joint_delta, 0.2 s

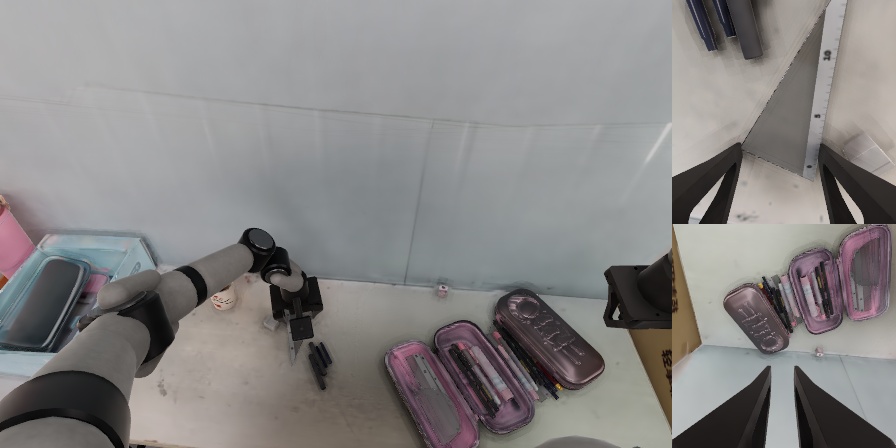R joints -68 107 -54 -120 -68 -71 -13, 289 -377 320, 20 1 -98, -1 100 1, 17. L joints -52 15 -62 -53 -53 -44 -56, 491 86 12, 0 -1 -100, -22 98 -1, 59. Camera -4 -13 792, 71 2 -70, 1 -100 -2

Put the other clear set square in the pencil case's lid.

R500500500500500500500501 L500500500500500500500494
